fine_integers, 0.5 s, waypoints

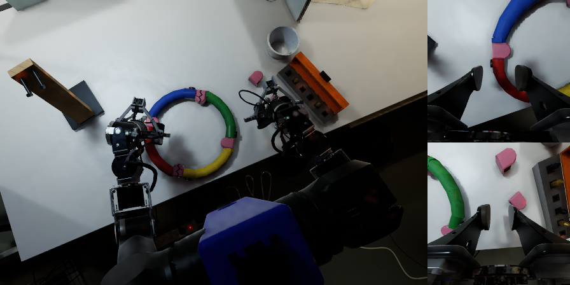R 255 -229 72, 47 -4 -88, -10 -100 0, 34. L 334 123 66, 22 -14 -97, -53 -85 0, 62. Camera 93 12 919, 14 -6 -99, -41 -91 0
25533,-22905,7200,30265,-1491,7513,3445,33361,12260,6565,29289,-8392,3904,6179

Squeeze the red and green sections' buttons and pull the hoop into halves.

25544,-22814,7175,30266,-1563,7534,3342,33386,12713,1928,29351,-8299,3992,6163
